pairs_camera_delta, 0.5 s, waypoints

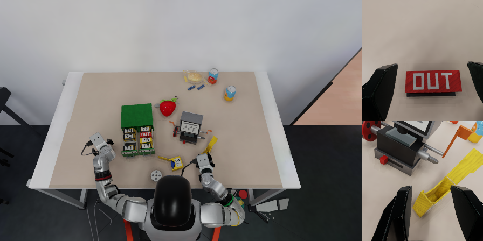R 111 171 1072, -5 -62 78, 95 -27 -15, 41. L -408 125 1100, -51 -15 85, 76 -54 36, 72. Camera 1107, 2 -51 -86

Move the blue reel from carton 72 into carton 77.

R: position x=-4 y=+0 z=-13 rotation rx=-3.8 ry=-3.7 rz=-22.5 grip=+13 | L: position x=+0 y=+0 z=+0 rotation rx=+0.0 ry=-0.1 rz=+0.0 grip=+1
